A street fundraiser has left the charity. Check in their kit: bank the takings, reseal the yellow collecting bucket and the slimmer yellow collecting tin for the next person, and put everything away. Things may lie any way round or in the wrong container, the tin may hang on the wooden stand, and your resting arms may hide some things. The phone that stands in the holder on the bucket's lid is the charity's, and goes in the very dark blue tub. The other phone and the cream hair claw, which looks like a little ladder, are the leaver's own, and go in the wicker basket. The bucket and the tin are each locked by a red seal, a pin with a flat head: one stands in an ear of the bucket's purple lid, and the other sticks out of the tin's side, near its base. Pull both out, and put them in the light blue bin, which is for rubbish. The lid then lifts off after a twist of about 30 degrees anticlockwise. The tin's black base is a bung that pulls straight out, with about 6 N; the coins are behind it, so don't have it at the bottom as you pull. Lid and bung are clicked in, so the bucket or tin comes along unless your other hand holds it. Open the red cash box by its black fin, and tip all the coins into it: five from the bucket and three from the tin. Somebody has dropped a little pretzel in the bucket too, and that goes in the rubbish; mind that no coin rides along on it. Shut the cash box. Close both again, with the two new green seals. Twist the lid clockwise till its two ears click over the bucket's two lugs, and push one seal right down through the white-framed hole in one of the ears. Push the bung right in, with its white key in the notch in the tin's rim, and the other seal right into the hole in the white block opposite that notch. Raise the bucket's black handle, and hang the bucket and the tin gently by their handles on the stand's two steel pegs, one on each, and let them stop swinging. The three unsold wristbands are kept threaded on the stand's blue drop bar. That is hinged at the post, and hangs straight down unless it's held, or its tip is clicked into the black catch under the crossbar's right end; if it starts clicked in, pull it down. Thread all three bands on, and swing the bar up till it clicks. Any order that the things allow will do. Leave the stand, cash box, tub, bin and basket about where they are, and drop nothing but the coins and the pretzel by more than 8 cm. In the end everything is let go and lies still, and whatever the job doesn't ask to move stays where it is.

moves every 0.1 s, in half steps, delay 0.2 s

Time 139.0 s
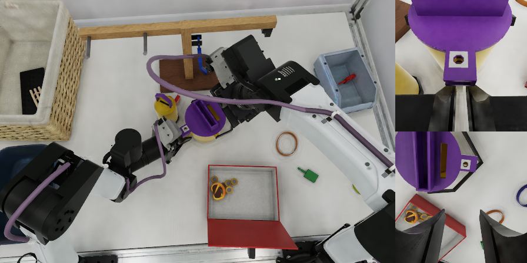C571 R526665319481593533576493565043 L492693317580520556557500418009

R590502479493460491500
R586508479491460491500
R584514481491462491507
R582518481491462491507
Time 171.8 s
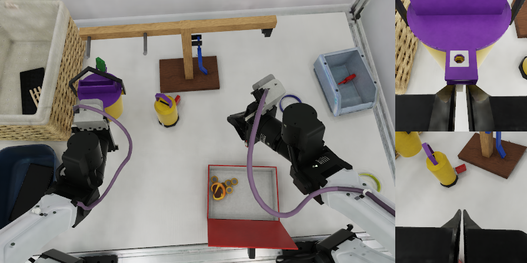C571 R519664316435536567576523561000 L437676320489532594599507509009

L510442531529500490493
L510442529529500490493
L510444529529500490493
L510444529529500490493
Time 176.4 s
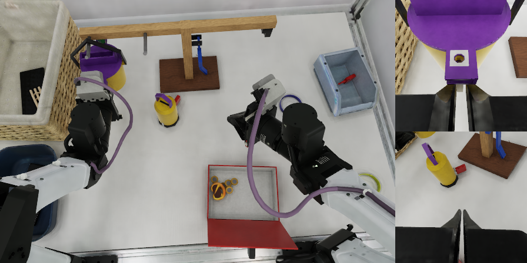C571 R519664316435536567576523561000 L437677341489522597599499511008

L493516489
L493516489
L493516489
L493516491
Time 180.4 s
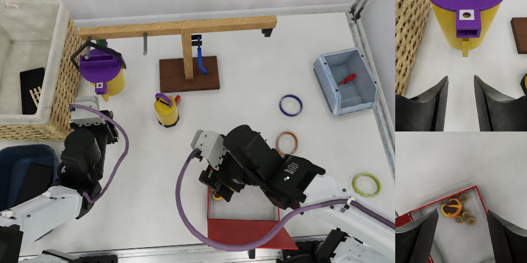C571 R512678285443579523540502592064 L435677326489523597599502511032

R500514470493484481500 L512484501506502496500
R502512472493486481500 L512482501506504496500
R500512472495486482500 L512484501506502496500
R498510474495486482500 L508484501506502498500
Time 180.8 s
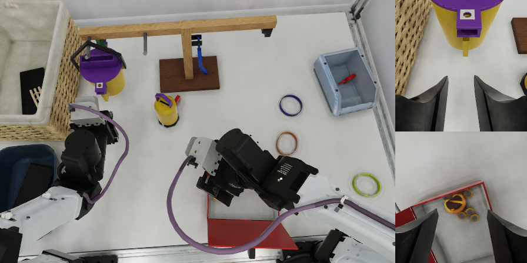C571 R512680282448583519536501593064 L436677326488523597599501512032

R500508478495488484500 L506488500
R503506484495490488500 L500492502
R505504490497492490500 L498492502
R505504490497494492500 L500494502
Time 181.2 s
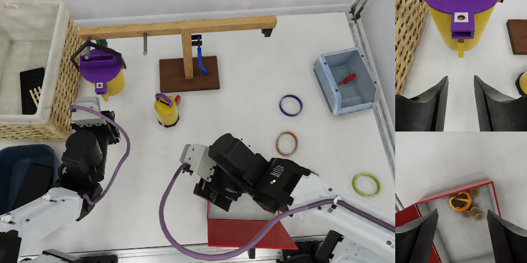C571 R512681279451586516532500595064 L437675325490522597599500511032

R503502490497494492500 L500496502
R503502490497494492500 L498496502
R503502492496494494500
R502502494498496496500
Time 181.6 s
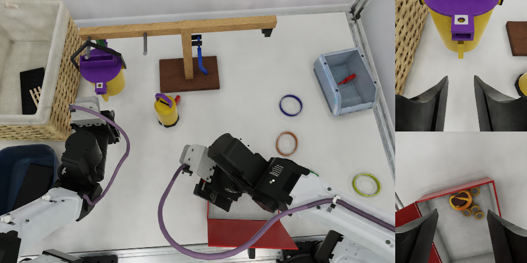C571 R512681279452586515531500595064 L437675326490521597599500511032

R502502496
hold
hold
hold
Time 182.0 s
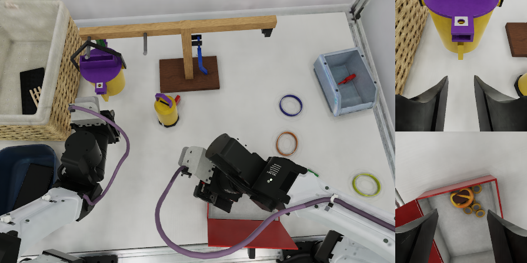C571 R513681278454588513529500596064 L437675326490521597599500511032

hold
R496524500500496500500
R496548498500490500500
R496546498500490502500
R498556494500488502500
R496552494500488504500
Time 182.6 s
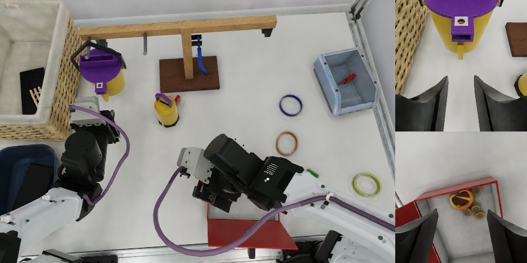C571 R512682278454588513528500596064 L437675326490521597599500511032

R493552493500488506500
R495540492498490506500
R495534494498494506500
R495528494497496508500
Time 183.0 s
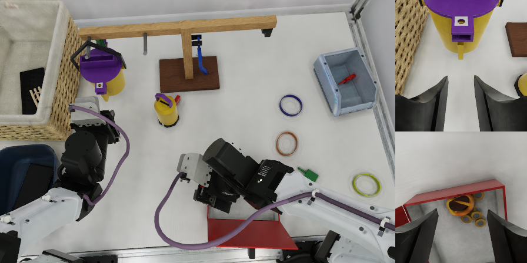C571 R512691278456589511523499597064 L437675326490521597599500511032

R496532494498496506500
R503534490496496504500
R501530490496498504500
R501528492496498504500
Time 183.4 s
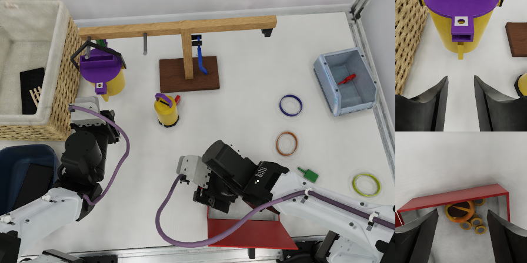C571 R512694279455588511521499598064 L437675326490521597599500511032

R501524490496498504500
R503524490496498504500
R505522488496498504500
R505518488496498504500
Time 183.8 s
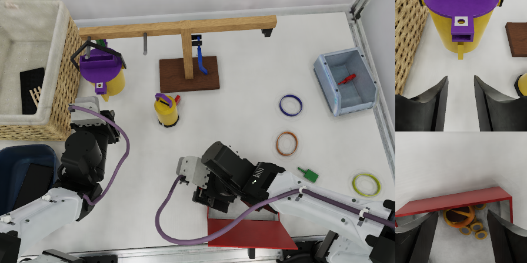C571 R511696279454588511521498598064 L437675326490521597599500511032

R507518489
R509518489
R509518489
R509518489
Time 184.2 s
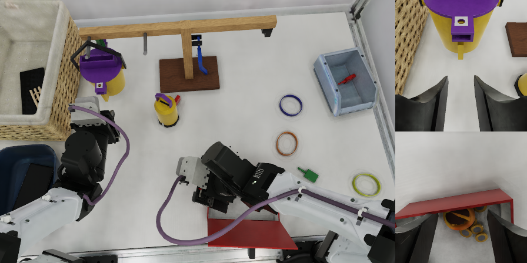C571 R511697279453588511521499598064 L437675326490521597599500511032

R511516491
R506510495
hold
hold
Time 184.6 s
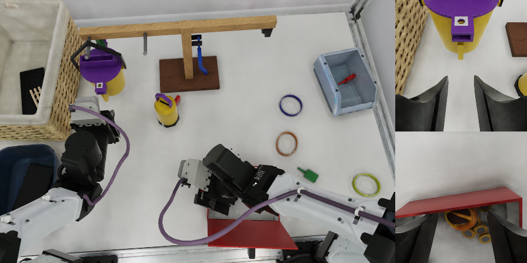C571 R512699277454588509520500598064 L437675326490521597599500511032

R500498500500500502494
R500500500500500502494
R500500500500500500488
R500500498498500500488
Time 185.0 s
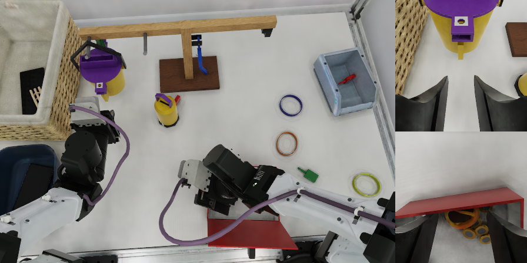C571 R512699277453588509520500598061 L437675326490521597599500511032

R502500498498502500488
R502500498498502500488
R502500498498502498488
R502500498500502498494
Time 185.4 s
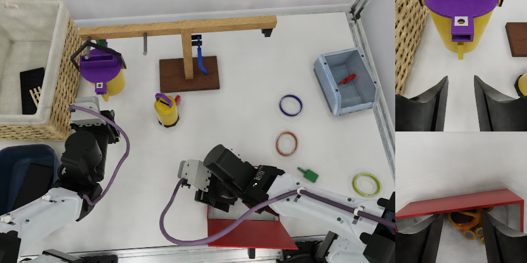C571 R511699277452587509519500598048 L437675326490521597599500511032

R502500500500502498494
R504478500500502498494
R504454502500502498504
R504432500
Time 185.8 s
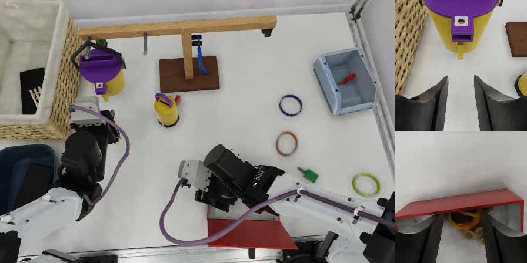C571 R511699277452587509519500598047 L437675326490521597599500511032

R498412504
R493426507
R496452506
R500476502
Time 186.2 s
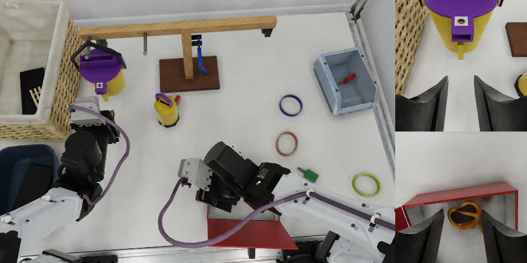C571 R512692277454588508519501598047 L437675326490521597599500511032

R500484504
R493482507
R491480509
R489480509504502506500
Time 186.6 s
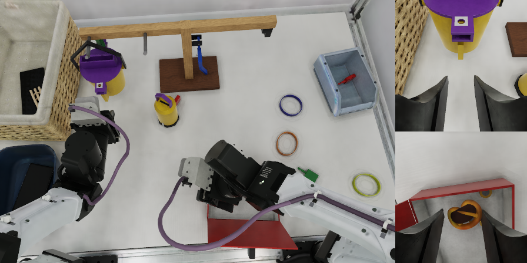C571 R513690276455589507519502598047 L437675326490521597599500511032

R491484509504502504500
R494488505
R496492504
hold
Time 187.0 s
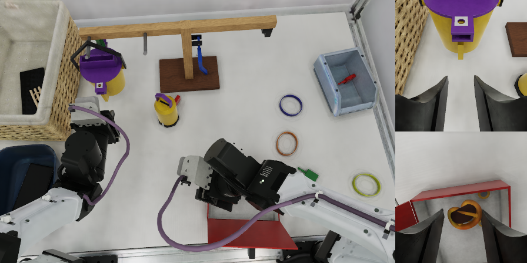C571 R512688277454588508519501598047 L437675326490521597599500511032

hold
hold
hold
hold
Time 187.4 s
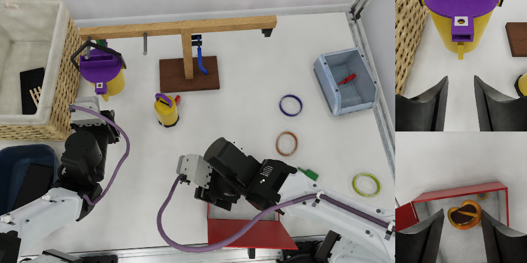C571 R512688277453588509520501598047 L437675326490521597599500511032

R528478520500496496490
R557454541501492492490
R576448554501490488490
R578456550501482488490
R578478532497476484490
R557498509493474485490
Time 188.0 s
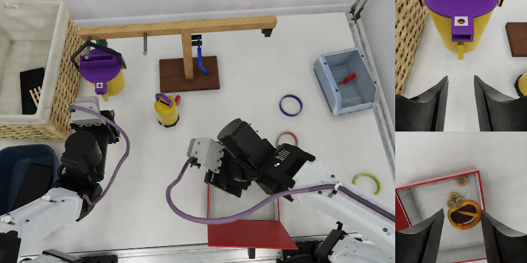C571 R519680286455588513524498597047 L437675326490521597599500511032

R555498510491474487490
R557496519491474487490
R566494531493476487490
R550502522493478489490
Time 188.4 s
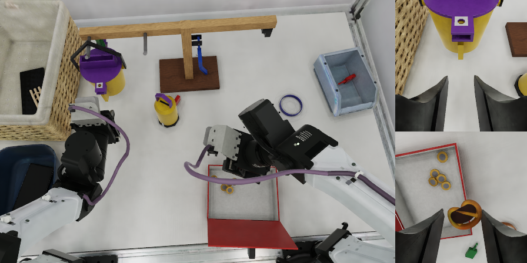C571 R529677292461591512519496598047 L437675326490521597599500511032

R551506518491476489490
R553506518489476489490
R562502531489476489490
R548504522491480491490
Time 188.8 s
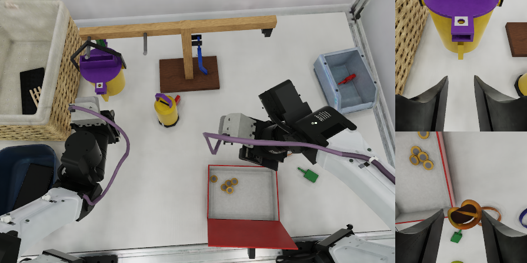C571 R538674298465593511516494599047 L437675326490521597599500511032

R549506520491478491490
R551508520489476491490
R564506533489476489490
R550510524491480491490
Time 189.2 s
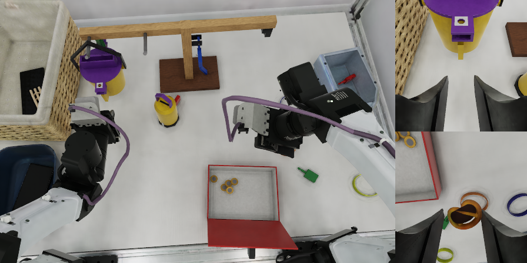C571 R548672305470595509510494599047 L437675326490521597599500511032

R550512522491478489490
R556512523491478489490
R569508536491478487490
R558512527491482487490
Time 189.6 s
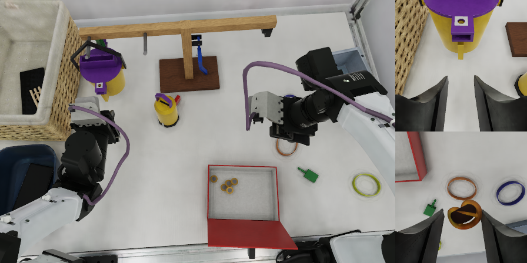C571 R556671311473596508507494600047 L437675326490521597599500511032

R556516523489480487490
R556516525489480487490
R569514536489480485490
R558518525489484489490
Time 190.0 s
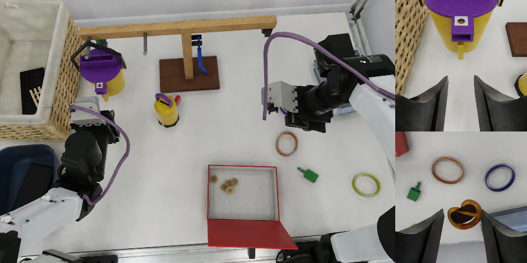C571 R566670319478597507501493600047 L437675326490521597599500511032

R558520523487482487490
R558520523487480487490
R567520536487480487490
R554522522489484489490
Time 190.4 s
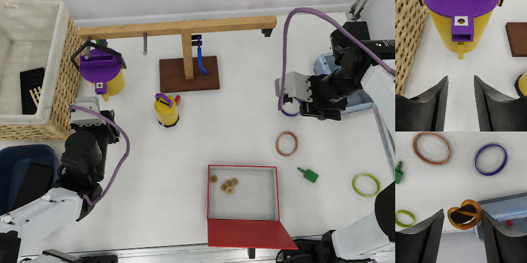C571 R575670326483598506497493600047 L437675326490521597599500511032

R559524521487482489490
R557526521487480489490
R565524537489480489490
R552528524487484491490
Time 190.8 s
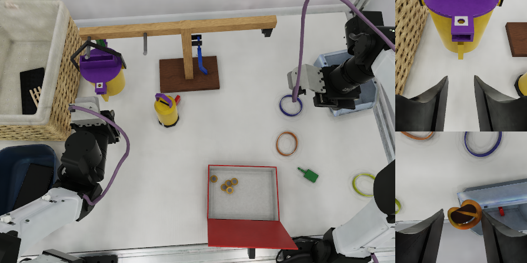C571 R584670332488599506494493600047 L437675326490521597599500511032

R557530521485484491490
R556530523485482489490
R562528531487480489490
R551532520487484491490
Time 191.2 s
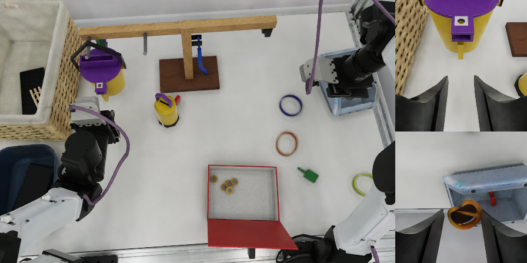C571 R594670340493600506488493599047 L437675326490521597599500511032

R547534512485486493490
R536532505484486495490
R531528509486486495490
R528532506486486495490
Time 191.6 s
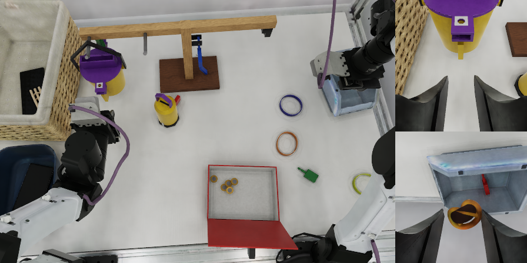C571 R603671346498600506485494599047 L437675326490521597599500511032

R522532502484488497490
R520532498484488497490
R516530495486490499490
R515532493486490499490
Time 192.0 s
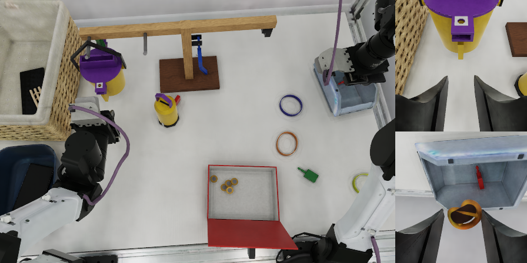C571 R607672350501600507481494598047 L437675326490521597599500511032

R513530493486490499490
R514530497486492499490
R509530493486492499490
R505530488486494501490
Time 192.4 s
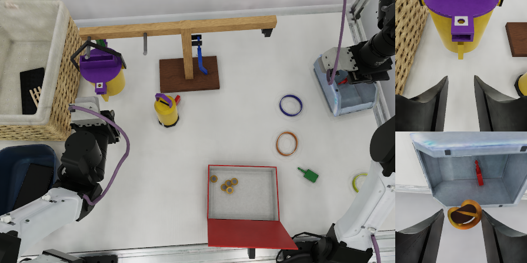C571 R609672352502600506479494598047 L437675326490521597599500511032

R501530484484494501490
R499530484486494503490
R499530484486494503490
R499530484486494503490
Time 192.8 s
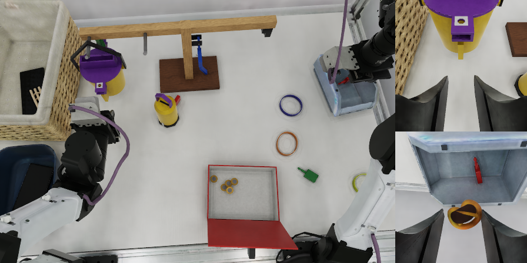C571 R611672353503600506479494598047 L437675326490521597599500511032

R499528486486494503490
R497522488490496501490
R498510494
R498496498
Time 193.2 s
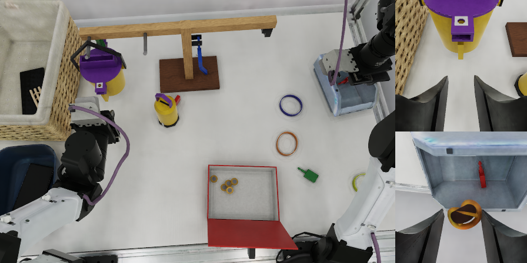C571 R611676351502600501477499597047 L437675326490521597599500511032

R498494498
R498494498
R500494498
R500496498
R500494498
R500494500
R500490502
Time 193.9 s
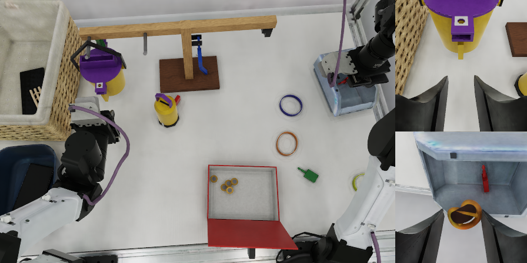C571 R611677351502600499476501597047 L437675326490521597599500511032

R500490502
R500490502
R500490502
R500492502
R500496502
hold
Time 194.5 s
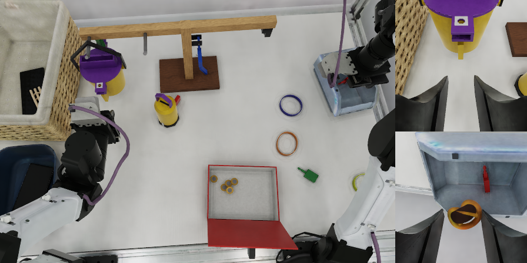C571 R611677351502600499476501597047 L437675326490521597599500511032

hold
hold
R502518500 L529498492500498498500
R502534500 L558496483498498496500
R502550500 L582492475498496494500
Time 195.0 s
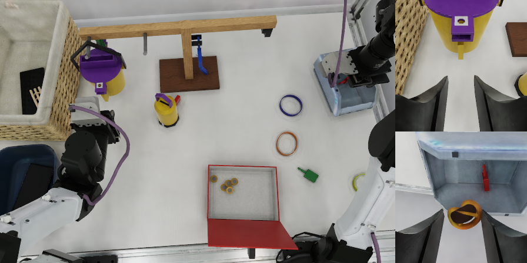C571 R611676351502600500476501597047 L437675326490521597599500511032

R502540506 L562490481499494492500
R503534512 L549474486501488492540
R503534514508500499490 L547460490503484492540
R503544512506500498490 L563450485502484494538
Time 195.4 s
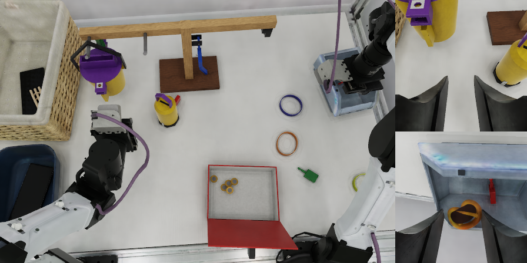C571 R610683349501600496476504597047 L449676321494524597600501506037

R503536510 L555458486502488494511
R503528514506500498490 L551482492500486498507
R503524514 L550506496498484500500
R503528510 L568516497498484502500
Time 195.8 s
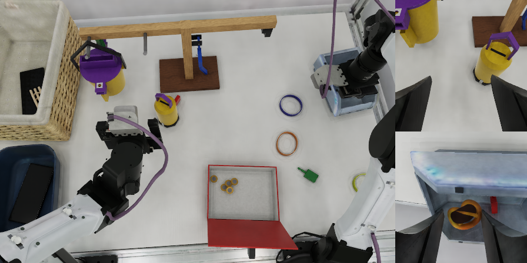C571 R610689349501600497476503597047 L460670318494523597600499507080

R503524508 L558520499496488502500
R501522508 L546536506498486502500
R501520508 L535548515500484500500
R502522506 L546562522500486502500
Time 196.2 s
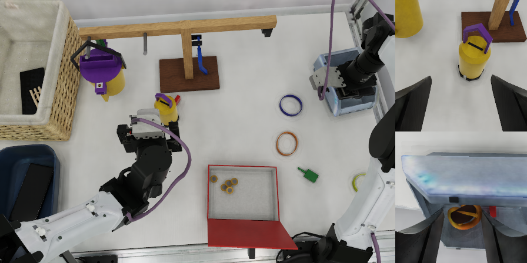C571 R610691350502600499476501597047 L470672317492524597600500509080

R502522502 L545548518502490498500
R502522502 L531516515506492495500
R502524502 L515488513509490491500
R502520502498500500514 L509480515511490491500
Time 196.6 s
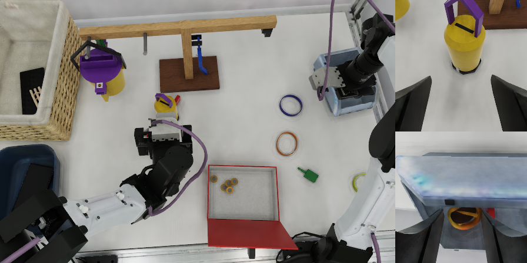C571 R610692350502600500476500597047 L476683318487528595599507511080

R500520500498500500510 L507484513509492491500
R500520500498500502509 L507488511507494493500
R500520500 L507492509506494495500
R500518502 L505494508504496496500
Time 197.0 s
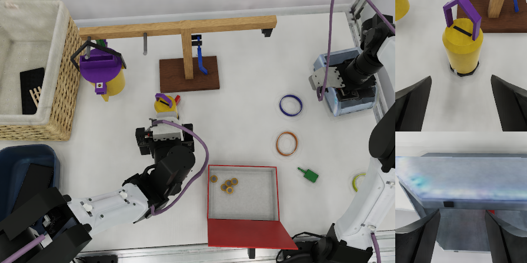C571 R610692350502600500476500597057 L476682318486526596599504513080

R502516500 L504498504
R502490500
R500464500
R500444500
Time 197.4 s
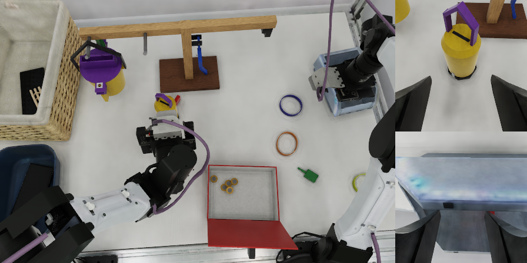C571 R611692350502600501476500597057 L477681319485524596599502515080

R500432500
R498440494
R497460488494498502500
R497466488494498502500
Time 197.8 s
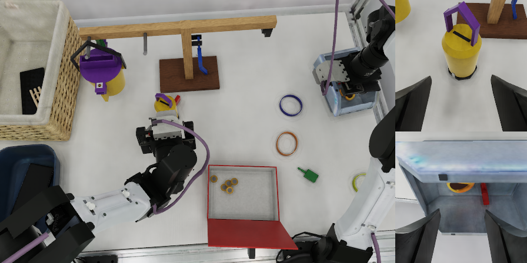C571 R611686352503600503476498597057 L477681319484524596599502516080

R497468490
R496466494
R498468496
R496474494
